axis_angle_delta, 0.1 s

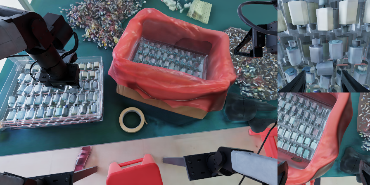R 280 -358 309, 47 -1 -88, -1 -100 1, 98. L 319 198 125, 0 3 -100, -5 -100 -3, 49. Camera 63 0 547, 44 -10 -89, -12 -99 6

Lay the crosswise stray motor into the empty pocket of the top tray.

right position: 0.0 0.0 0.0
left position: 0.1 0.3 -1.4; rotation: -0.31 0.31 -0.90 3.2; gripper: 5.0
